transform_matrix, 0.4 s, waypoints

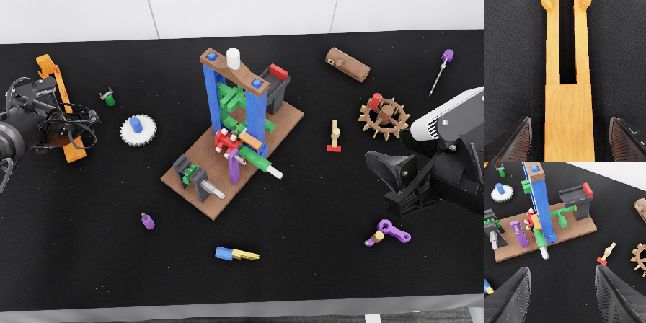R 224 -177 296, 67 41 -61, 51 -86 -2, 48. L 440 343 26, 44 19 -88, 38 -93 -1, 59. Camera 2 -3 704, 47 0 -88, -4 -100 -2
right matrix: 0.533 0.511 0.675 0.224 0.299 -0.860 0.414 -0.177 0.791 -0.019 -0.611 0.296; gripper: 0.048
left matrix: 0.814 0.376 0.442 0.440 0.326 -0.926 0.188 0.343 0.480 -0.009 -0.877 0.026; gripper: 0.059

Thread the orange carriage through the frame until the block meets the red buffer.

right matrix: 0.534 0.511 0.674 0.224 0.300 -0.859 0.414 -0.177 0.791 -0.019 -0.612 0.296
left matrix: 0.815 0.388 0.430 0.439 0.338 -0.922 0.189 0.344 0.470 -0.009 -0.883 0.020; gripper: 0.060
